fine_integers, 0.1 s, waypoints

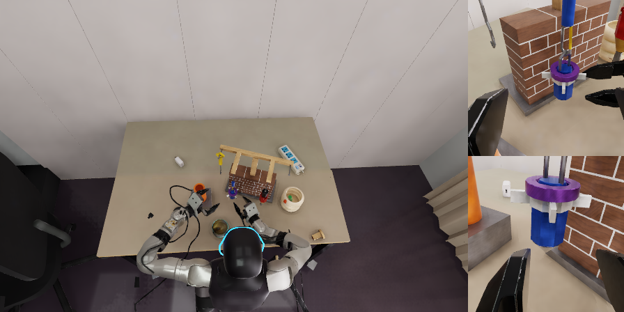R 345 -4 95, 80 59 -12, 60 -80 4, 49. L 315 121 191, 65 -74 -19, -76 -65 -2, 80. Camera -128 33 1189, 56 0 -83, 4 -100 3
34486,-356,9522,-19751,-6986,-17749,4936,31466,12143,19102,18976,-8880,15789,7986

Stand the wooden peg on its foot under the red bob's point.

32181,-2166,9360,-20290,-8263,-16959,5044,29873,14935,17906,19058,-9014,15661,8042
